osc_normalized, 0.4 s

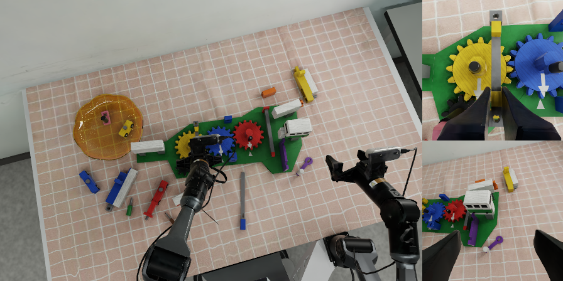R 253 -317 259, 73 3 -69, -9 -99 -14, 89. L 415 68 66, 48 -8 -87, -18 -98 0, 12. Camera 167 97 1180, 25 -7 -97, -27 -96 0

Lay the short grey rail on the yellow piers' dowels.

[0.000, 0.000, 0.000, 0.000, 0.000, 0.000, -0.77, 0.002, 0.005, -0.037, -0.012, -0.015, 0.007, 1.00]
